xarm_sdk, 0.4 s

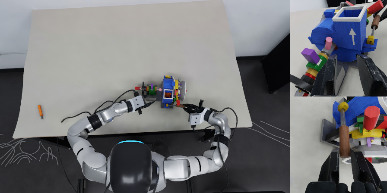R 279 -225 89, 50 73 -46, 71 -5 70, 14. L 312 -65 115, 38 -87 -31, -92 -33 -21, 25. Camera -10 -36 1051, 34 0 -94, -1 -100 -1
right.set_servo_cartesian([279.4, -225.1, 89.3, 123.0, -33.0, 126.0])
right.set_gripper_position(138)
left.set_servo_cartesian([311.7, -64.6, 115.1, -145.1, -68.0, -103.1])
left.set_gripper_position(254)

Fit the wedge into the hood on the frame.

right.set_servo_cartesian([280.6, -215.5, 88.0, 123.0, -32.9, 126.1])
right.set_gripper_position(0)
left.set_servo_cartesian([311.6, -64.5, 115.0, -145.2, -68.0, -103.0])
left.set_gripper_position(266)
